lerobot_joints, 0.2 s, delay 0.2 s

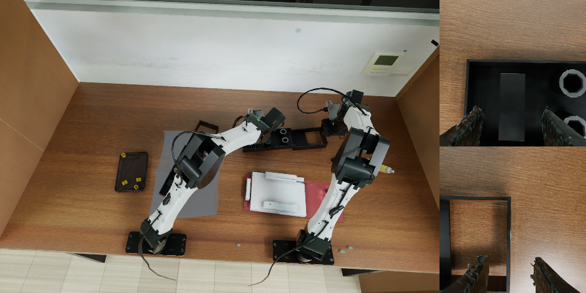R joints -20 124 98 -43 -5 -26, 476 -400 82, 36 -4 -93, 11 -99 9, 33. L joints -45 134 109 -40 -23 -47, 438 -89 79, 56 -1 -83, 11 -99 8, 46. Camera -145 38 925, 52 1 -85, 5 -100 2
{"right_j1.pos": -19.7, "right_j2.pos": 124.1, "right_j3.pos": 98.1, "right_j4.pos": -43.4, "right_j5.pos": -5.1, "right_j6.pos": -25.7, "right_grip.pos": 36, "left_j1.pos": -44.9, "left_j2.pos": 133.8, "left_j3.pos": 109.2, "left_j4.pos": -40.0, "left_j5.pos": -22.7, "left_j6.pos": -47.0, "left_grip.pos": 49}

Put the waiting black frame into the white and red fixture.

{"right_j1.pos": -19.6, "right_j2.pos": 125.8, "right_j3.pos": 94.0, "right_j4.pos": -37.7, "right_j5.pos": -5.1, "right_j6.pos": -25.3, "right_grip.pos": 36, "left_j1.pos": -44.5, "left_j2.pos": 135.6, "left_j3.pos": 105.9, "left_j4.pos": -34.8, "left_j5.pos": -22.4, "left_j6.pos": -46.5, "left_grip.pos": 48}
